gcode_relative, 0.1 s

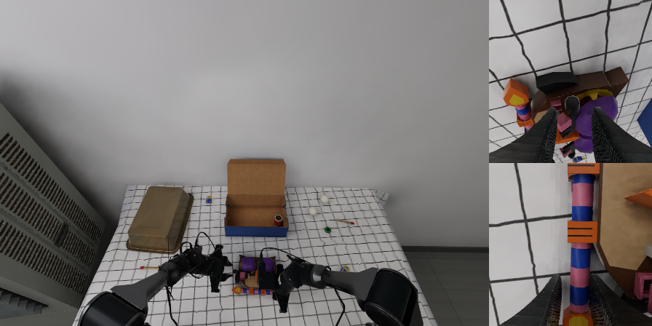R 158 -61 24, 0 18 -98, 100 -1 -1, 20. L 217 106 77, 19 -50 -84, 97 -3 23, 26. Camera -67 48 936, 69 1 -73, 1 -100 0

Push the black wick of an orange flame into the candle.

T1 G91 G1 X1.1 Y4.4 Z7.9 A-0.1 B-0.2 C-2.3 S36.8
T2 G91 G1 X0.0 Y0.0 Z0.0 A0.0 B0.0 C0.0 S25.3
